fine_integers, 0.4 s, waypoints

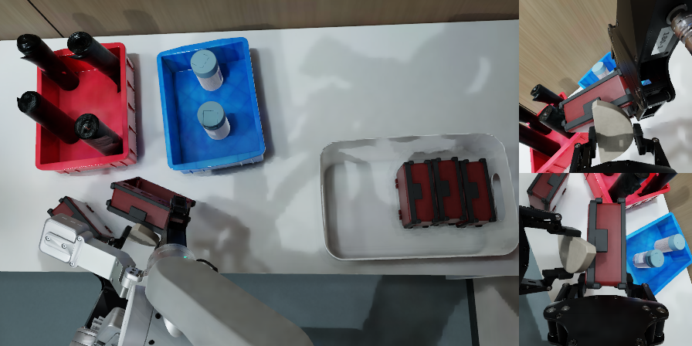R 549 -3 213, 49 27 -83, 86 -30 41, 46. L 518 48 190, 93 -23 -29, -34 -82 -46, 46. Camera 459 -194 861, 25 10 -96, 4 -100 -9
54892,-339,21299,23000,17952,8900,4600,51751,4798,19025,-22473,8686,-17691,4559

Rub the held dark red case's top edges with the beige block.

54869,-265,21322,22993,17958,8910,0,53439,8910,18825,-22688,8481,-17188,4136
